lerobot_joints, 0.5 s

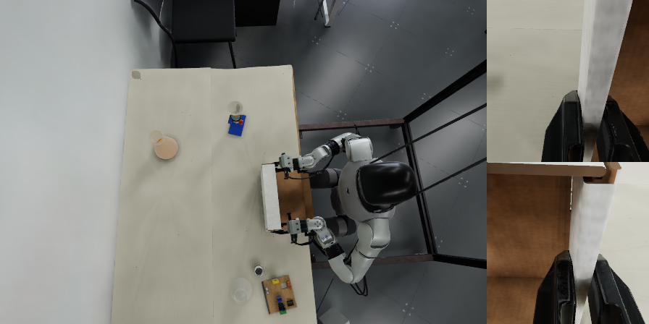R joints 5 -25 16 -37 28 31 -25, 290 -150 67, 95 -1 -30, -1 -100 0, 9. L joints -26 49 -64 -29 -50 -2 75, 301 97 66, 97 -1 -24, -2 -100 -1, 9. Camera 417 89 1143, -2 -25 -97, -100 10 0
{"right_j1.pos": 4.6, "right_j2.pos": -25.3, "right_j3.pos": 15.5, "right_j4.pos": -36.5, "right_j5.pos": 28.4, "right_j6.pos": 31.2, "right_j7.pos": -25.2, "right_grip.pos": 11, "left_j1.pos": -26.5, "left_j2.pos": 48.6, "left_j3.pos": -64.0, "left_j4.pos": -28.9, "left_j5.pos": -50.3, "left_j6.pos": -2.3, "left_j7.pos": 75.0, "left_grip.pos": 11}

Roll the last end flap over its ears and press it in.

{"right_j1.pos": 5.0, "right_j2.pos": -25.6, "right_j3.pos": 15.4, "right_j4.pos": -36.1, "right_j5.pos": 28.5, "right_j6.pos": 30.8, "right_j7.pos": -24.4, "right_grip.pos": 28, "left_j1.pos": -26.5, "left_j2.pos": 48.9, "left_j3.pos": -63.9, "left_j4.pos": -29.2, "left_j5.pos": -50.5, "left_j6.pos": -2.7, "left_j7.pos": 74.5, "left_grip.pos": 0}
